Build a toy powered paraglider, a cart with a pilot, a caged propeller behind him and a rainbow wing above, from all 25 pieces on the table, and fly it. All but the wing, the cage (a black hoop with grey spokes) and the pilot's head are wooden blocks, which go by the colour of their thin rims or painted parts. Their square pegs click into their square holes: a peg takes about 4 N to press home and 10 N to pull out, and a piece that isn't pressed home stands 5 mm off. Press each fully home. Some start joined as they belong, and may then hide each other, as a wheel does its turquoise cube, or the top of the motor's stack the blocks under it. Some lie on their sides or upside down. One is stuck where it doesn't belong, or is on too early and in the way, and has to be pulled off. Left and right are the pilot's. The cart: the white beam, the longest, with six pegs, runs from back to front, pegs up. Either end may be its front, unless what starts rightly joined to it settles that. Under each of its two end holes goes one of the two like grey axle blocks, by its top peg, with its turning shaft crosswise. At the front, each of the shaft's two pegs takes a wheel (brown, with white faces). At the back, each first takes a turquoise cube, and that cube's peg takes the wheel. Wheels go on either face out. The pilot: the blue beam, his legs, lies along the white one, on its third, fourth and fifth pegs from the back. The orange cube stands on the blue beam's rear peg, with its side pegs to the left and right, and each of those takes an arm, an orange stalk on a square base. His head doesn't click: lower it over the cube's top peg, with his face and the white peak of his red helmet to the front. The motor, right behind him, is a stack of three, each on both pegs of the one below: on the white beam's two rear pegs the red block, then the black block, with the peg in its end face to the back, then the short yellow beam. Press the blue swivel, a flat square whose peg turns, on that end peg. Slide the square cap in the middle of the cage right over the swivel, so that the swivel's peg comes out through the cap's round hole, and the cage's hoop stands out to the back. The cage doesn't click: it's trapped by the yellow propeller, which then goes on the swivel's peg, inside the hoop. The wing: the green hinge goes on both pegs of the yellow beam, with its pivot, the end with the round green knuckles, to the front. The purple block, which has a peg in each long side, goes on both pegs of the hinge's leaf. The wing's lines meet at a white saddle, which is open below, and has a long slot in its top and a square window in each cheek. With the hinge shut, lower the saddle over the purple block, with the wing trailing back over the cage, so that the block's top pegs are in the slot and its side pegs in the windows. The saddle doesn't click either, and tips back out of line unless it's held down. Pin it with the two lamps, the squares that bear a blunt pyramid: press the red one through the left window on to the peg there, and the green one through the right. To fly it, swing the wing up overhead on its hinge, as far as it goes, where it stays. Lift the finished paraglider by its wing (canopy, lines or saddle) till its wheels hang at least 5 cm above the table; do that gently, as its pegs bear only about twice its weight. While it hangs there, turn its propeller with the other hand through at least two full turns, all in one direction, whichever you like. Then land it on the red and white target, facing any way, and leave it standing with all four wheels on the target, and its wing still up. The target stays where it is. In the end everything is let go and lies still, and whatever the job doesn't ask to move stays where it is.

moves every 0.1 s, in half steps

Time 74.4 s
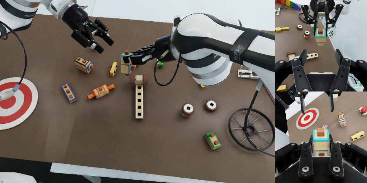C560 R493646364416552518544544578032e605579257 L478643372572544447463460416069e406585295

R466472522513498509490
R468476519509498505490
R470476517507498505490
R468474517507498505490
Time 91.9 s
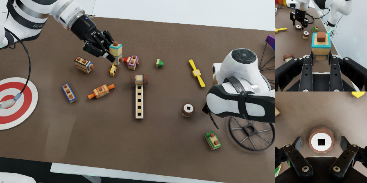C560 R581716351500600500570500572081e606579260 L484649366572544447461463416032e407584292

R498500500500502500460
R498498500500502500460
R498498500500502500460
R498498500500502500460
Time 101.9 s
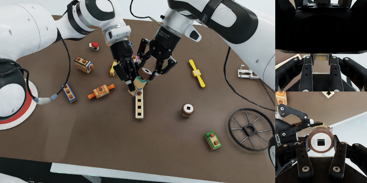C560 R508655353451574453571503430052e586589276 L500667345532546417450434444032e419595309

L504500502
L504500502
hold
hold
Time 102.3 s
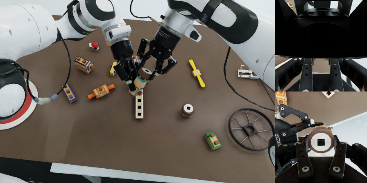C560 R508655353451574453571503430052e586589276 L501667345532545417450434444032e419595309

L502500502
hold
L500498502
hold
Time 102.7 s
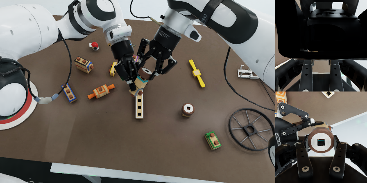C560 R508655353451574453571503430052e586589276 L501667346532545417450433445032e419596309

L500494504
L502492504
L505490506
L505490508
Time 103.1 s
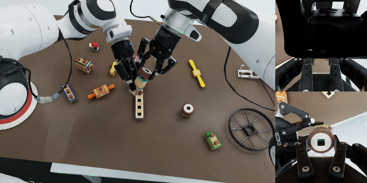C560 R508655353451574454571503430052e586589276 L501667346532544416450433445032e419596310

L505490508
L505492506
R498504498 L505492506
R498504498 L505492506
R498504498 L505492506
R498504496 L505492506
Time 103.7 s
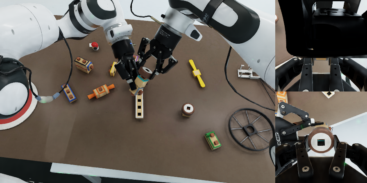C560 R508655353451574454571504430052e586589276 L501666346532544416450433445032e420596310

R498506496 L504494504
R496506496 L502496504
R495508494 L502496502
R495510494
R495510494
R493510495
R493510495 L498504498
R493510495 L493508495502500500490
R493510495 L491512493
R493510495 L489516491
R493510495 L487520487
R493510495 L482524486504500500490
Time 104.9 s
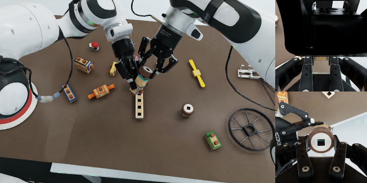C560 R508654353451574454571504430052e586589276 L501666346532545416450433445032e420596310

R495510494 L482524486
R496508496 L485522487
R496506498 L485520489506500497490
R496504500 L485518491506500497490
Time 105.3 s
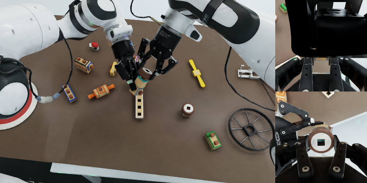C560 R508655353451574453571503430052e586589276 L501667346532544416450433446032e420596310

R498502500 L485518491506500497490
L485514489
L485510489
R502498504 L487506489
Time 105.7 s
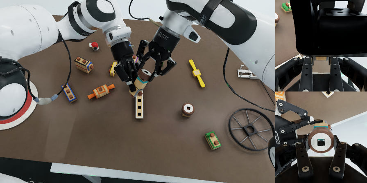C560 R507656352452574453572503430052e586589276 L501669346533546417450434444032e419595309

R503496506 L489504491
R505494508 L491504493
R505494508 L494506497
R505494508 L496506498
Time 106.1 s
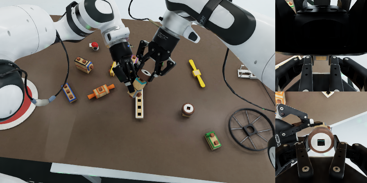C560 R507656352452574453572502430052e586589276 L500668345533546418450435443032e419594308

R505494508 L498506500
R505494508 L498504502
R503494506
R500494504
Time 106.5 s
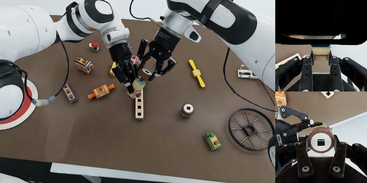C560 R508656352451574453571503430052e586589276 L499669344533546418450434444032e419594308

R500494502
R498496500
hold
hold
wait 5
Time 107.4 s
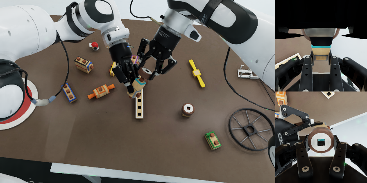C560 R508656353451574454571503430052e586589276 L499669345532546418450435444032e419594308

hold
hold
hold
L502494500
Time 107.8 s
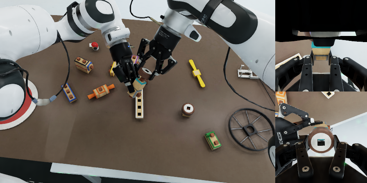C560 R508656353451574453571503430052e586589276 L500669345532546417449435444032e419595308

L506492501
L506492501
L504494502
L502496500
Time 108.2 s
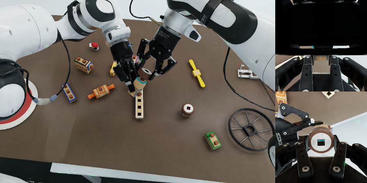C560 R508656353451574453571503430052e586589276 L500668345532546417449435444032e419595309

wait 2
L502498500
L502496500
L502496500
L504498500
L504498500
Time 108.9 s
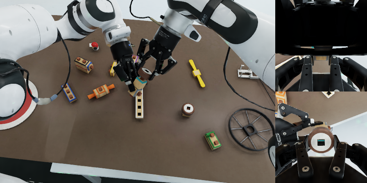C560 R508655353451574453571503430052e586589276 L500668345532546417449435444032e419595309

L504498500
hold
hold
L502498502
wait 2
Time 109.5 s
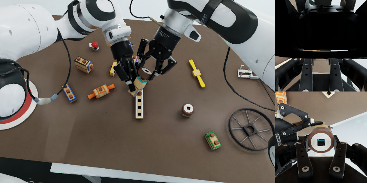C560 R508655353451574453571503430052e586589276 L500668345532546417450434444032e419595309

L502498500
L502498500
L502498500
L502498502
L502498502
hold
L502498502
hold
L502496500
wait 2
L502496502
L504494504
L504492504
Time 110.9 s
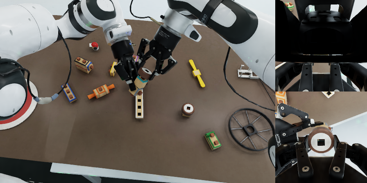C560 R508655353451574453571503430052e586589276 L501667346532546417450434444032e419595309

L507492505
L509490507
L507490505
L507490505
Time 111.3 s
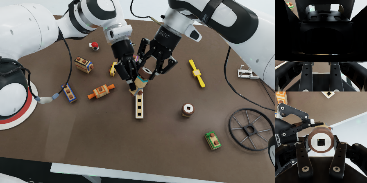C560 R508655353451574453571503430052e586589276 L501667346532546417450434444032e419596309

L507490505
L507490505
L507490505
L507490505
R498502496 L507492505
R497504494 L506494503
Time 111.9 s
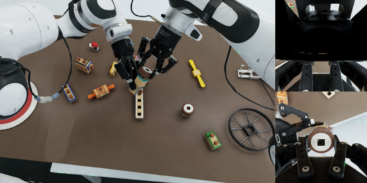C560 R508655353451574454571503430052e586589276 L501666346532546417450434444032e419596310

R497506494 L506494501
R495506492 L506496501
R495508492 L504496502
R495508492 L504498502
R495508492 L500502498
R495508492 L497506494
R495508492 L495510492
R495508492 L491514491
R495508492 L489518487
R495508494 L486522485
R495506494 L486522485
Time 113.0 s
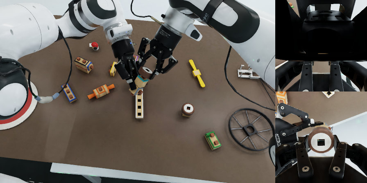C560 R508655353451573453571503430052e586589276 L501666346531546417450434445032e419596310

R498506496 L487520487
R498504498 L487518489
L489516491
R502502502 L489516493
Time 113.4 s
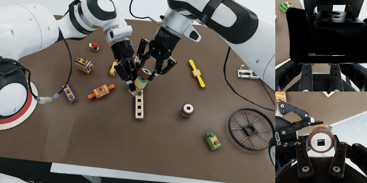C560 R507655352451573453572503430052e586589276 L501667345531545416450433445032e419596310

R502502504 L489514493
R503500506 L489510493
R505498510 L489504491
R505498512 L491500491
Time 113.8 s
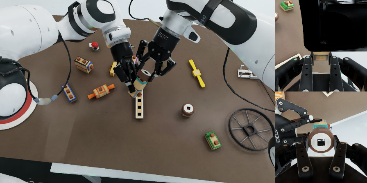C560 R507656351451573452572502431052e586589276 L500669345532546417449434444032e419595309

R505498510 L495498494
R503498510 L498498496
R501498506
R500498504
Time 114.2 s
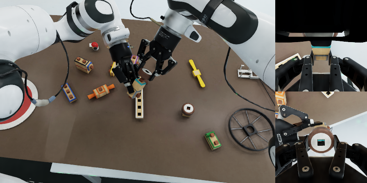C560 R508656352451573453571503430052e586589276 L499669344532546417450434444032e419594308

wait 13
L504496504
L507492505
L507492507
L505492508
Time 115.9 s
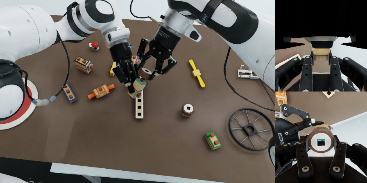C560 R508655353451574453571503430052e586589276 L500668344533546417449435444032e419594308

L505494506
L502494504
L502494504
L502494504
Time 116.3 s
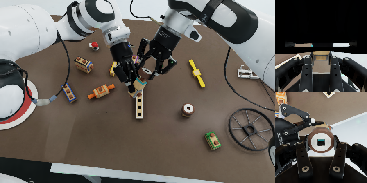C560 R508655353451574453571503430052e586589276 L500668345533546418449435443032e419594308

L502494504
L500494502
L500496500
L498496498
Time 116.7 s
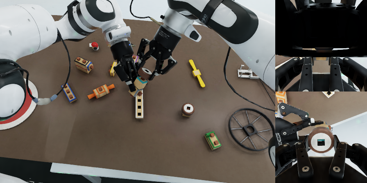C560 R508655353451574453571503430052e586589276 L501668345533546418449435444032e419595309

L498496498
hold
L500498500
hold
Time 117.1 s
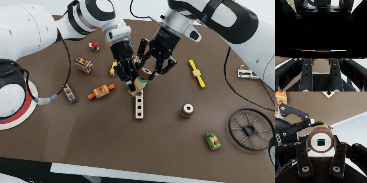C560 R508655353451574453571503430052e586589276 L501667345532546417450434444032e419595309

L500498500
hold
L502498500
hold
L502498502
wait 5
L502498502
hold
L502496502
L504494504
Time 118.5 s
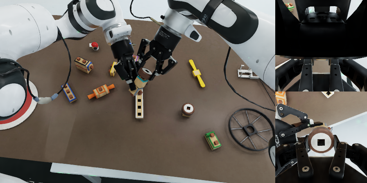C560 R508655352451574453571503430052e586589276 L501666346532546417450434444032e419595309

L504494504
L506494503
L504496502
L504498502
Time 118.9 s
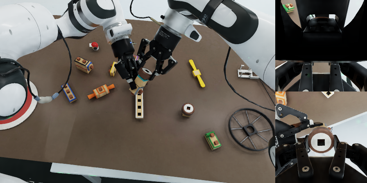C560 R508655353451574453571503430052e586589276 L501666346532546417450434444032e419595309

L504498502
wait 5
R496506496 L506490503
R491510495 L509484509
R489514491 L513476511502498498490
R487520489 L516472515
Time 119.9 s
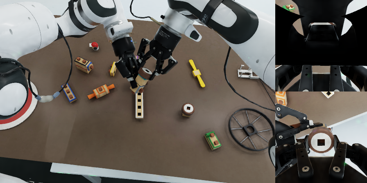C560 R508655353451574453571503430052e586589276 L502665347532546417450434444032e419596310

R484524485 L516468517
R482530482498498500490 L520462518504498498490
R480530480 L520462518
R480530478 L518464516506498497490
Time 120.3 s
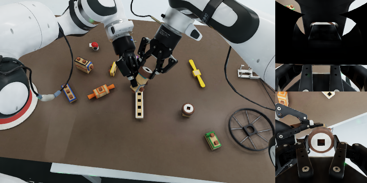C560 R508655354451574454571504430052e586589276 L502664348532546417450434444032e420597311

R479532476 L518466514506498497490
R479534476 L517466512506498495490
R479534474 L517466512506498495490
R479534474 L517466512506498495490
R484528478 L513476509
R486524481 L509482505504498498490
R488520483 L506488501
R490518485 L504494500
R493514487498498500490 L502498498502500498490
R493510489 L500504496
R495508490 L495508492
R497506490 L495510490
R497506490 L495510490
R497504492 L495510492
R497504492 L495508492
R497504492 L495508492
R497504492 L495508492
R497504492 L495508492
R497502492 L495508494
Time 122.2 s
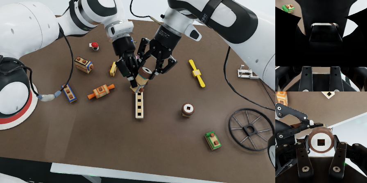C560 R508655353451574454571503430052e586589276 L502665347532545417450433445032e420597311

R499502494 L495506494
R500498496 L496504496
R500496496 L496500498
R500494498
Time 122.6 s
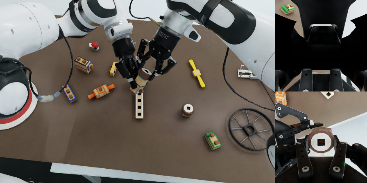C560 R508656353452574453572502430052e585589276 L502666347532545417449434444032e420596310

R500494498
R500494498
R502494500
R502494500
